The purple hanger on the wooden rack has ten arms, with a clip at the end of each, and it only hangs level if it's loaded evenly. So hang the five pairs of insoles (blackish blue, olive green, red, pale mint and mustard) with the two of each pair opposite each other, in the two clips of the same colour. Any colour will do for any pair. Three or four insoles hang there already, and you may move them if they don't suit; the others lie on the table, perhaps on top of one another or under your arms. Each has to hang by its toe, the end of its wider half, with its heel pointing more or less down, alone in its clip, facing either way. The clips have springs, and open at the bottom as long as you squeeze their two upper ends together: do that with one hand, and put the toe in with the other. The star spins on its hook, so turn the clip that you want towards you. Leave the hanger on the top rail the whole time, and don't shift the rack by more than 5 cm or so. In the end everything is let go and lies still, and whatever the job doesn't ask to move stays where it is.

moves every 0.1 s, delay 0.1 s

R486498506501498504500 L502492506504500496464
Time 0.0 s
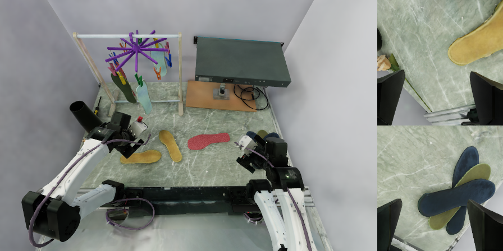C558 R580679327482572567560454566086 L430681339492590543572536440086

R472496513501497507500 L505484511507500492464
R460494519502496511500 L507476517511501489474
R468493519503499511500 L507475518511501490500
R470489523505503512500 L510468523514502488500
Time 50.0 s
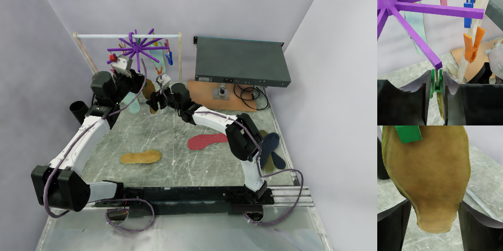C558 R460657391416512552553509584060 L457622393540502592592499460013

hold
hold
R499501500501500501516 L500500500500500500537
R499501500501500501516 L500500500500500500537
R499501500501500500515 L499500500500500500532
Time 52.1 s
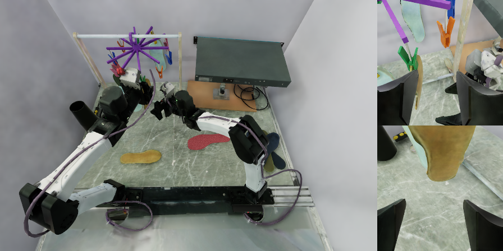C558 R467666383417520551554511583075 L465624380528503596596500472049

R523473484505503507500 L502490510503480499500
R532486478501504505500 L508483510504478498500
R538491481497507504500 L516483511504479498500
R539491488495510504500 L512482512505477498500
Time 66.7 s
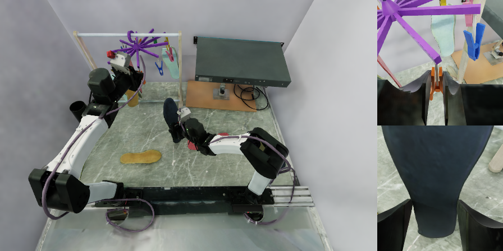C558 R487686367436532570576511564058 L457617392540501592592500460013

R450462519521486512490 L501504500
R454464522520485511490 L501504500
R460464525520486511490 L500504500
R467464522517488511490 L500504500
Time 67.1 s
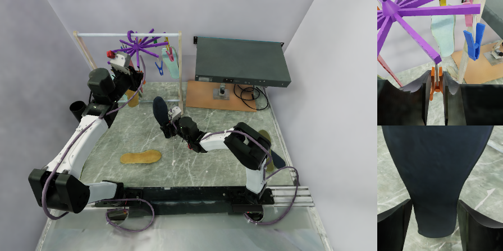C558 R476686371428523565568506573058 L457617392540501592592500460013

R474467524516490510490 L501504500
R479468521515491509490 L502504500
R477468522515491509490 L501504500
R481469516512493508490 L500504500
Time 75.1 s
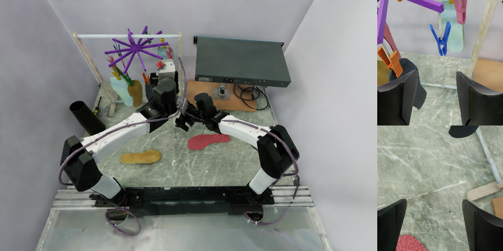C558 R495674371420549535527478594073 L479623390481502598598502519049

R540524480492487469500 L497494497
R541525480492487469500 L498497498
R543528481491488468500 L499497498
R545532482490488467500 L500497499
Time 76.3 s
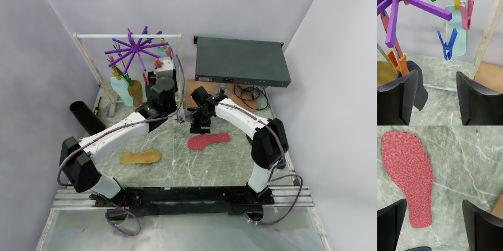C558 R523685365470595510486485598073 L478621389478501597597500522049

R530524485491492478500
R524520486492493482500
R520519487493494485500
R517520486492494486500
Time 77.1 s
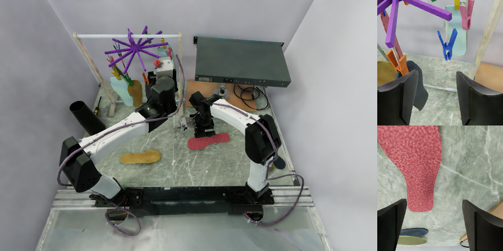C558 R532692365491599507477491597073 L478620389478501597597500522049

R516520481490496488500
R515518481490496490500
R514516480490496491500
R513514480491496491500
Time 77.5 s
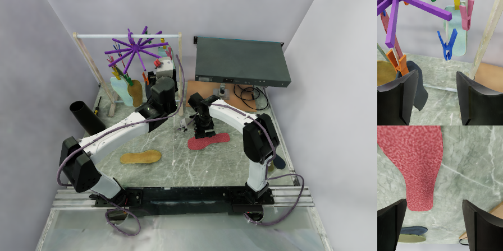C558 R533694366494600507476492597073 L478620389478501597597500522049

R513514480491496491500
R512513481491497492500
R511512482491497493500
R509508487493498495500
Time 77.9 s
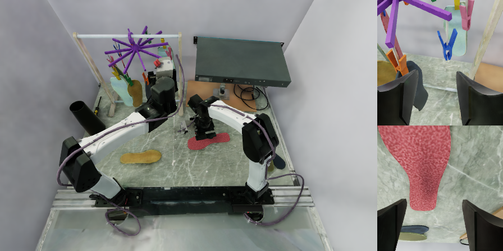C558 R534695363498600503474496596073 L478620389478501597597500522049

R506504492496499497500
R502500496
hold
hold
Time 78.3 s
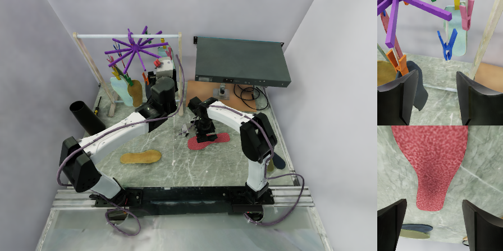C558 R536697361501600499472502596073 L478620389478501597597500522049

hold
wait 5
L502501515499494501500
L505500529499487501500
L506499534499485501500
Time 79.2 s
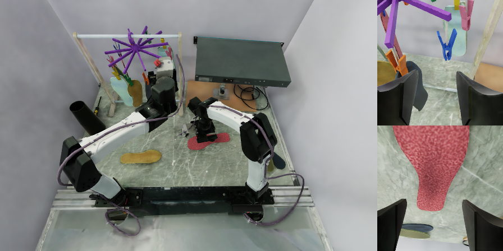C558 R536697361501600499472502596073 L479620391476501597597500524049

L499503538499486501500
L487504538498487502500
L480497538499488501500
L477497530499496501500
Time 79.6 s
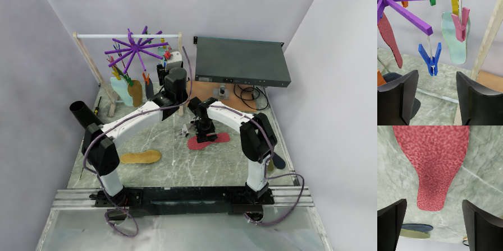C558 R536697361501600498472502596073 L482621401468501595595500532049

L477502518498506502500
L479505501498516502500
L480504489498523502500
L488492472501521499500
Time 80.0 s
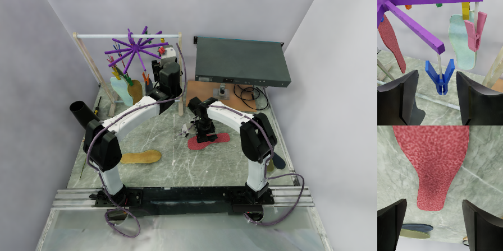C558 R536697361501600498472502596073 L475625408468504595595504532049

L496481465504517497500
L503480465505512496500
L503487476504508497500
L508494481502504499500
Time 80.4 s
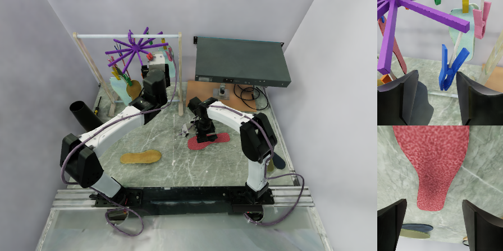C558 R536697361501600498472502596073 L471622398482503598598502518049

L508498484501500500500
L508499484
L504497484501497500500
L498494486501495499500
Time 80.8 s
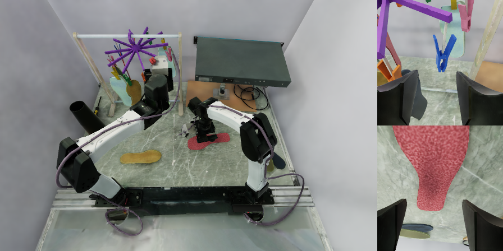C558 R536697361501600498472502596073 L476623394486503599599502514049

L495492488501495499500
L495492488501495499500
L496492488501496499500
L497493488501496499500
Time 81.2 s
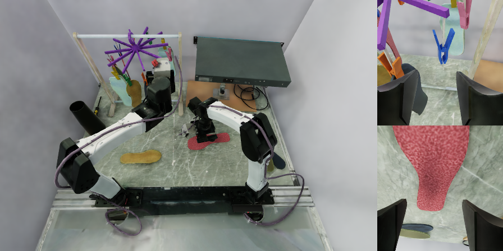C558 R536697361501600498472502596073 L477623391484502599599502516049

L496494490501497499500
L495495493501497500500
L493496495
L494496496
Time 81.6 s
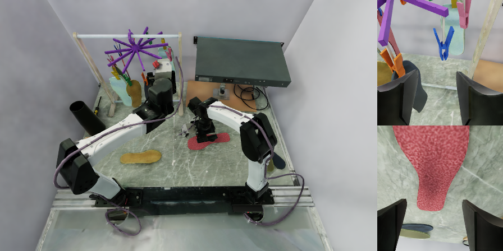C558 R536697361501600498472502596073 L477622389482502598598501518049

L495496496
L495496496
L496496497
L497497498
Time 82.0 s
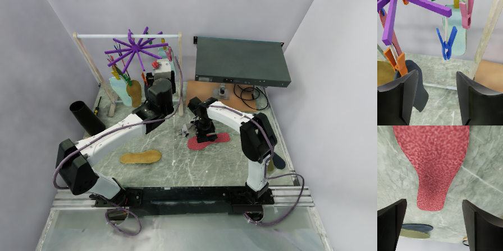C558 R536697361501600499472502596073 L476621388481502598598501519049

L499499499
L500501500
hold
hold
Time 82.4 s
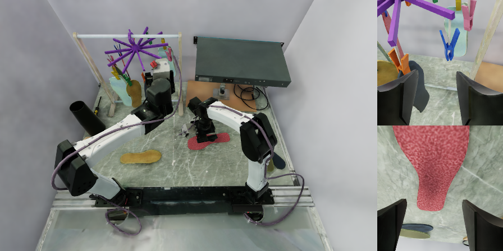C558 R536697361501600499472502596073 L476620388480501598598500520049

hold
R498515500500501500513 L507500508499493500500
R496529500500502500513 L513499516499487500500
R497530500500502500510 L514499517499487500500
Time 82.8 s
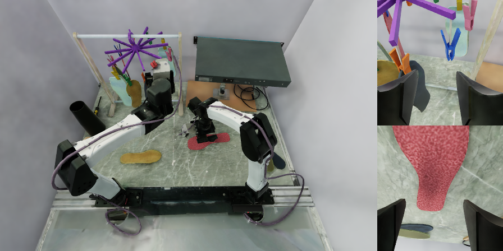C558 R536698361501600499472502596080 L476620388478501597597500522049

R497534500 L511503526499487501500
R497535502 L502504528498486501500
R498531502 L499498526499488500500
R498527502 L494499526499492500500
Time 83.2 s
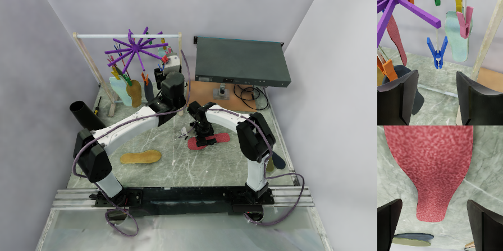C558 R535704360501600499473501596085 L482620395467500595595500533049

R498521502 L487504523498495501500
R499519501 L486503524498496501500
R501518499 L490503521
R501516498 L495504520
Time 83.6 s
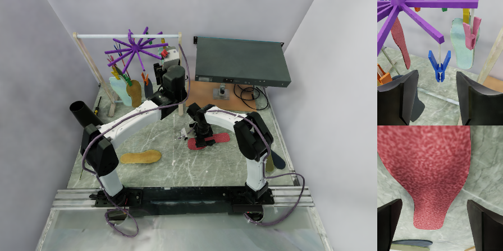C558 R534707361500600500473500596085 L479619400462500592592499538049

R501514499 L498506518
R501513499 L499505518
R501513499 L498505518
R502513499 L498504518
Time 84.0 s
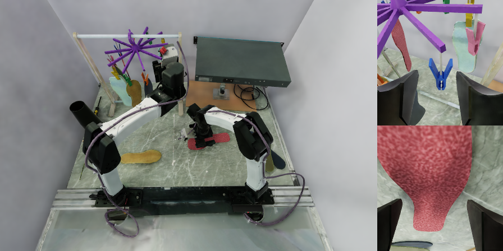C558 R534708361500600500473500596085 L477619403460500592592500540049

R502511498 L498504518
R501507498 L499505516
R501504499 L500505513
R501504499 L501505510
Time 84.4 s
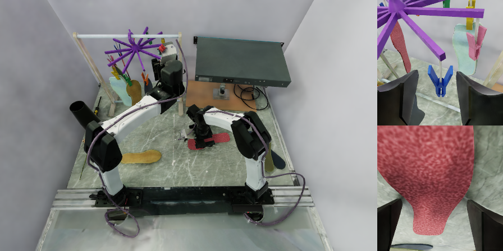C558 R534710361501600499474501596085 L476619406460500592592500540049

R501503499 L501505510
R501503499 L501504509
R501503499 L501504509
R501503499 L501504508
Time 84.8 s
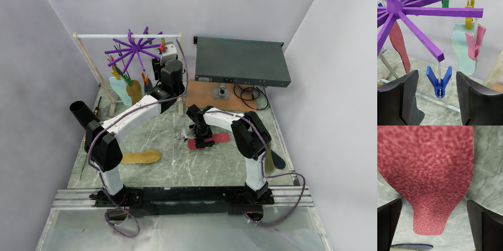C558 R534710361501600499474501597085 L476619407461501592592500539049

R501503499 L500504505
R501503499 L501503502
R501503499 L500500500
R501503499
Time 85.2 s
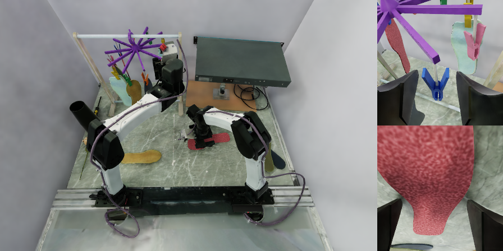C558 R534710361501600500474501597085 L476620408461502592592502539049

R501503499
R501503499
R501503499
R501503499
R501503499
R501503499
R501503499
R501503499
R501502499499500500460 L499498500501500500460
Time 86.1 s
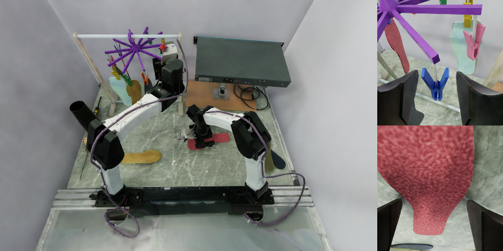C558 R534710361501600500474501596085 L476621408461502592592501539049

R501501499499500500460 L498497500501500500460
R501501498498500500460 L498498501501500500462
R501501498498500500460 L499498500500500500486
R501501498498500500460 L499498499500500500486
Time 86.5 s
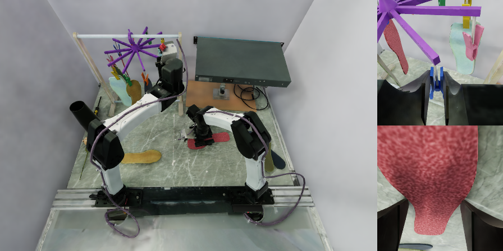C558 R534710361501600500474500596068 L476620409462502592592501538014

R501501497498500500460 L498498499500500500486
R496486498 L495499494500506500490
R492472499 L492499488500512500490
R489464500 L490499485500515500490
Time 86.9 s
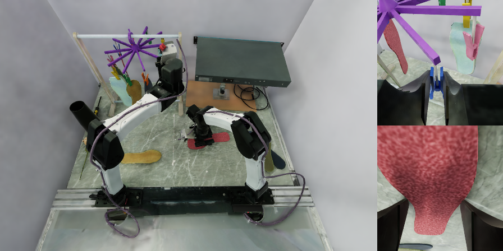C558 R534710361502600500474501597068 L475621408463502593593501537014

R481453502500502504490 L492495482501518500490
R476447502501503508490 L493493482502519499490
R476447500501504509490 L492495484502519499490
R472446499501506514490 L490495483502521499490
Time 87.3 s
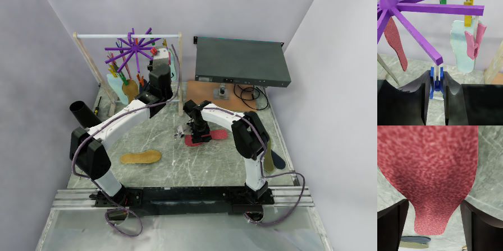C558 R529703363499600500475500597068 L472622404478504597597502522014

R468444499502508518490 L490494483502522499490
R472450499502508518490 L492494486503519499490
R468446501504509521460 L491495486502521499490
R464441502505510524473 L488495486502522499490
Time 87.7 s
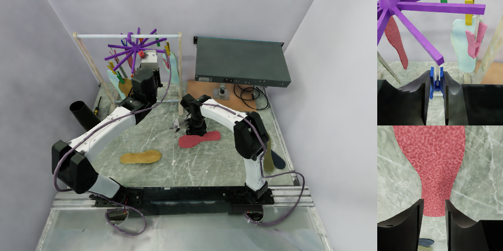C558 R523696363489599498482500598025 L468621399496504600600501504014

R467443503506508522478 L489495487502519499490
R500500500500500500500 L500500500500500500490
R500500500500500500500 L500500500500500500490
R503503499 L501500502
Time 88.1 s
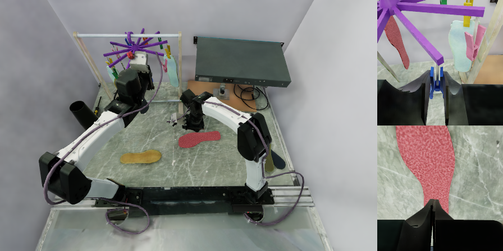C558 R518692362480598499488498599000 L464621397509505599600500491014

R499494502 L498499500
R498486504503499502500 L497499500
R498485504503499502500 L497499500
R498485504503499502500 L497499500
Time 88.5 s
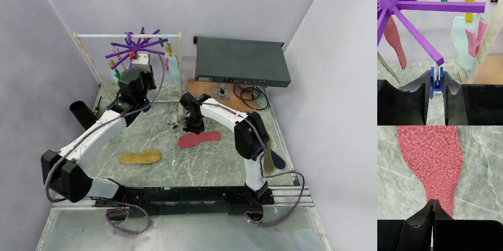C558 R519695361482598497488501599000 L465621397509505599600500491014

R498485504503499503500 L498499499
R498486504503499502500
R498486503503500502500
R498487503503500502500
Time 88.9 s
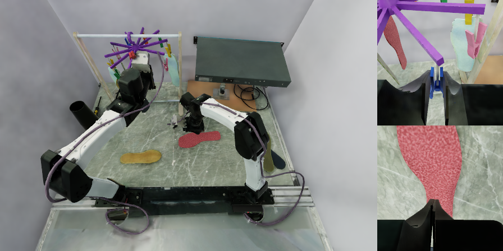C558 R519695362482598497488501599000 L465621397509505599600500491014

R499489502503500502500
R500491501
R500493501
R500497500
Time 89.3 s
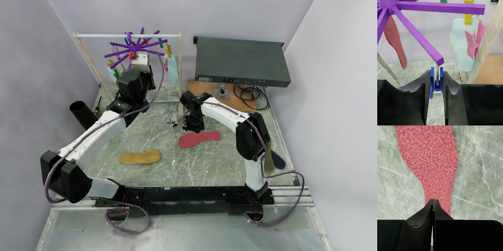C558 R518692362481598499488499599000 L464621397509505599600500491014

R501501500
R501502500
R501502500
R500502500
R500502500
R500502500
R502504501500497496540
R504505502501494492540
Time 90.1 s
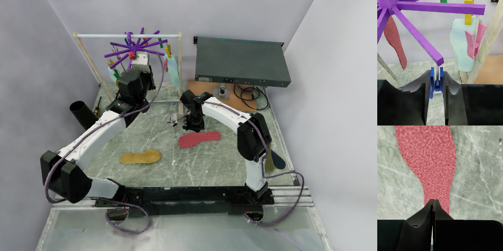C558 R518691363480598500488498599003 L464621397509505599600500491014

R506507504501492489540
R506510504501490487540
R507515503500490485540
R509518502499490483531
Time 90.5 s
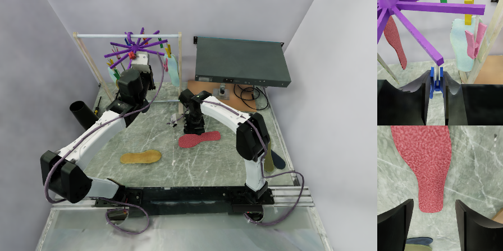C558 R519690364487599503482495598066 L464621397509505599600500491014

R507515501499492487508
R505512500499495491500
R504510499498497494500
R502509499498498496500
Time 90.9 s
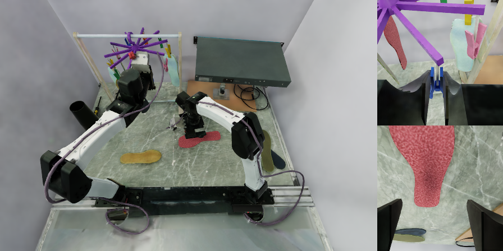C558 R521691365496600503475496597085 L464621397509505599600500491014

R501509498498498497500
R500510499498499497500
R500509498498499497500
R500507498
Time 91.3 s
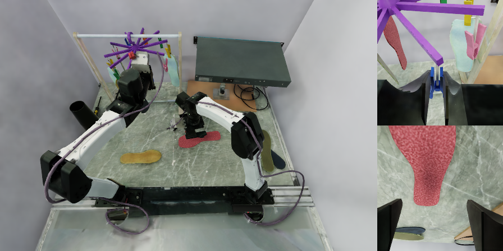C558 R521692365498600503474497596085 L464621397509505599600500491014

R500503499
hold
R500498501
hold
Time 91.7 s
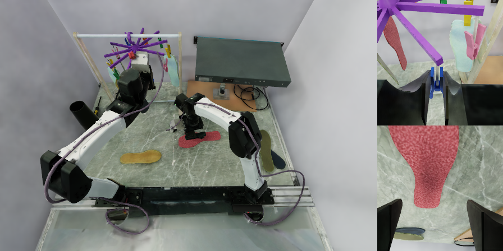C558 R521694365500600502473498596085 L464621397509504600600500491014

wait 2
R501512499499501500500
R501524497
R502525496
R503532495497501499500
R501530497498502500500
